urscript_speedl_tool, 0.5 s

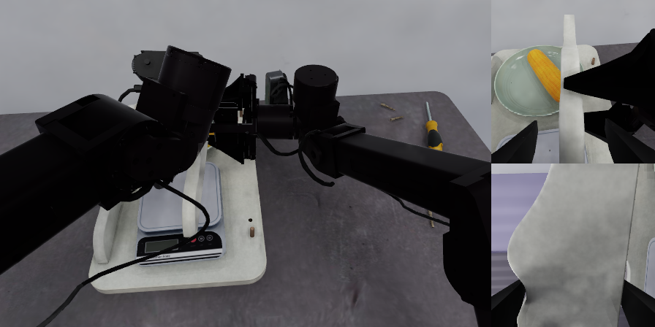R -67 372 423, -100 2 4, 2 100 -3, 75. L -73 332 379, 0 56 83, 100 0 0, 52. Camera 605, 0 75 66, 100 0 0

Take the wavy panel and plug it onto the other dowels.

speedl(in_tool([0.000, 0.000, 0.000, 0.00, 0.00, 0.00]), a=5) # right
rq_move(154) # right
speedl(in_tool([-0.009, -0.001, 0.027, 0.01, -0.01, 0.01]), a=5) # left
rq_move(124) # left
